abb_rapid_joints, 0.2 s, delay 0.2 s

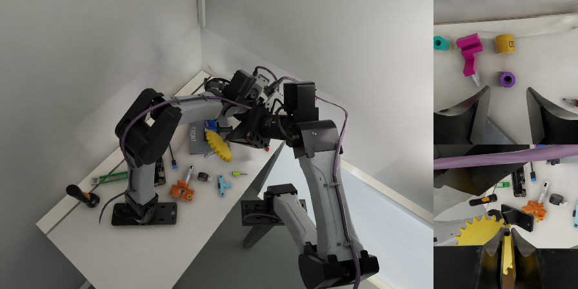R joints 6 42 56 -61 -41 38, 138 -61 257, 44 71 -55, -2 -60 -80, 8. L joints -45 107 69 -7 0 -1, 337 -133 73, 50 -51 -70, -70 -71 1, 46. Camera -192 -8 837, 47 -2 -88, -2 -100 1
T_ROB_R: MoveAbsJ [6.5,41.6,56.2,-61.4,-41.2,37.5], vmax, fine, tool0;
T_ROB_R: g_MoveTo 7.9;
T_ROB_L: MoveAbsJ [-45.0,107.3,69.5,-6.7,0.1,-0.5], vmax, fine, tool0;
T_ROB_L: g_MoveTo 45.8;

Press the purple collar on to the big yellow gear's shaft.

T_ROB_R: g_MoveTo 0.0;
T_ROB_L: MoveAbsJ [-45.4,107.9,68.5,-5.7,-1.7,-0.4], vmax, fine, tool0;
T_ROB_L: g_MoveTo 46.2;
